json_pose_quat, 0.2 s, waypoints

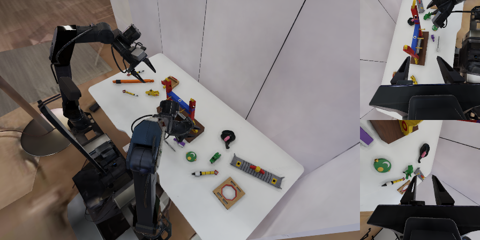R 370 -181 166, 70 -32 -64, 67 -2 74, 39. L 349 124 301, 25 -70 -67, -97 -18 -17, 69. Camera 30 -471 900, 37 43 -82, 76 -65 0
{"right": {"position": [0.370, -0.181, 0.166], "rotation": [0.385, 0.692, 0.583, 0.182], "gripper": 0.039}, "left": {"position": [0.349, 0.124, 0.301], "rotation": [0.193, 0.680, -0.610, 0.358], "gripper": 0.069}}

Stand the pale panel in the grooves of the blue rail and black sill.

{"right": {"position": [0.368, -0.245, 0.156], "rotation": [0.319, 0.715, 0.612, 0.109], "gripper": 0.040}, "left": {"position": [0.348, 0.124, 0.301], "rotation": [0.192, 0.680, -0.610, 0.359], "gripper": 0.070}}
